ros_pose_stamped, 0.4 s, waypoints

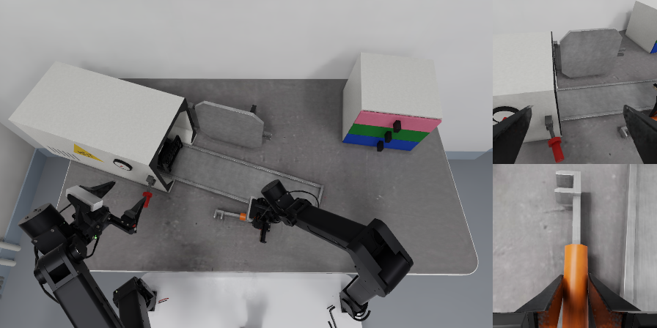R 247 -11 30, 8 58 -81, 99 -16 -1, 22. L 233 292 309, 81 -42 -41, -45 -89 2, 87. Camera -3 3 982, 42 0 -91, 0 -100 0
right_pose: {position: {x: 0.2468, y: -0.0113, z: 0.0296}, orientation: {x: -0.725, y: -0.616, z: -0.230, w: 0.203}}
right_gripper: {position: 0.0222}
left_pose: {position: {x: 0.2331, y: 0.2920, z: 0.3092}, orientation: {x: 0.818, y: -0.192, z: 0.525, w: 0.133}}
left_gripper: {position: 0.0870}

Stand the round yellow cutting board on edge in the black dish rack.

right_pose: {position: {x: 0.2423, y: -0.0126, z: 0.0168}, orientation: {x: -0.721, y: -0.624, z: -0.223, w: 0.204}}
right_gripper: {position: 0.0000}
left_pose: {position: {x: 0.2334, y: 0.2917, z: 0.3089}, orientation: {x: 0.818, y: -0.192, z: 0.525, w: 0.133}}
left_gripper: {position: 0.0878}
